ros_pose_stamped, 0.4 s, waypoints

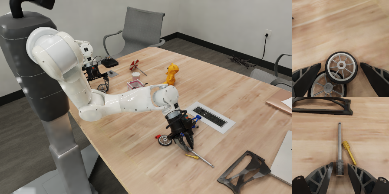R 338 -514 11, -1 -64 -77, -100 1 1, 28. L 302 108 19, -9 -53 -84, -94 32 -11, 79. Camera -241 -856 752, 56 59 -58, 72 -69 0
right_pose: {position: {x: 0.3380, y: -0.5138, z: 0.0108}, orientation: {x: 0.662, y: -0.668, z: 0.237, w: 0.246}}
right_gripper: {position: 0.0283}
left_pose: {position: {x: 0.3021, y: 0.1079, z: 0.0193}, orientation: {x: 0.546, y: -0.790, z: 0.200, w: 0.194}}
left_gripper: {position: 0.0794}

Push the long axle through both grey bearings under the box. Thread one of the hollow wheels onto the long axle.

right_pose: {position: {x: 0.3384, y: -0.5137, z: 0.0109}, orientation: {x: 0.664, y: -0.665, z: 0.239, w: 0.243}}
right_gripper: {position: 0.0000}
left_pose: {position: {x: 0.3016, y: 0.1080, z: 0.0187}, orientation: {x: 0.544, y: -0.791, z: 0.201, w: 0.194}}
left_gripper: {position: 0.0381}
